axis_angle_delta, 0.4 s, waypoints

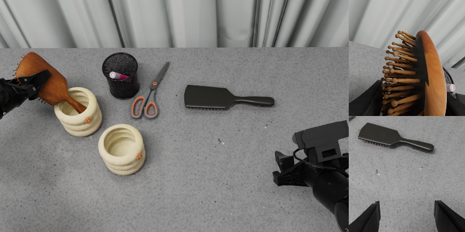R 272 -233 205, 69 18 -70, 26 -97 0, 54. L 481 322 166, 82 -47 -34, -24 -81 53, 44. Camera -1 -4 861, 48 1 -88, 0 -100 -1

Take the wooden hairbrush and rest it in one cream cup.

right gripper: 5.5
left position: -0.8 -1.0 -0.5; rotation: -0.05 0.13 -0.99 3.7; gripper: 0.0
